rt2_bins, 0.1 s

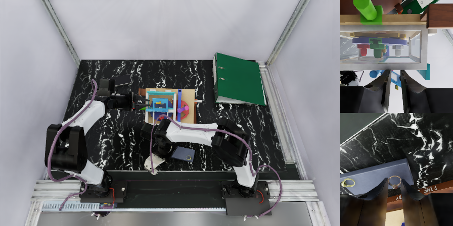R 162 24 44, -11 4 -99, 51 86 -2, 20. L 345 125 181, 37 -73 -58, 82 -3 57, 16. Camera -178 10 968, 51 1 -86, 0 -100 -1

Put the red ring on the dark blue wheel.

0 128 128 129 128 128 128 214 128 128 128 128 128 128 208
